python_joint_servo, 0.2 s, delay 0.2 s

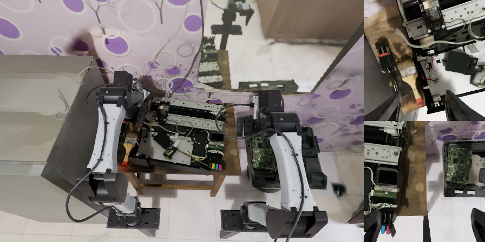R joints 2 73 84 -75 1 3, 279 -223 260, 44 0 -90, -1 -100 0, 98. L joints 0 88 98 -79 4 24, 328 216 256, 35 -7 -93, -41 -91 -8, 50. Camera -136 25 965, 53 2 -84, 3 -100 -1
right.servo_j([0.040, 1.277, 1.468, -1.305, 0.021, 0.046])
right.gripper.move(0.098)
left.servo_j([-0.001, 1.540, 1.709, -1.380, 0.076, 0.418])
left.gripper.move(0.050)

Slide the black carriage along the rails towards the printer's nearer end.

right.servo_j([0.230, 1.243, 1.348, -1.224, 0.139, 0.273])
left.servo_j([-0.120, 1.701, 1.799, -1.331, 0.037, 0.692])
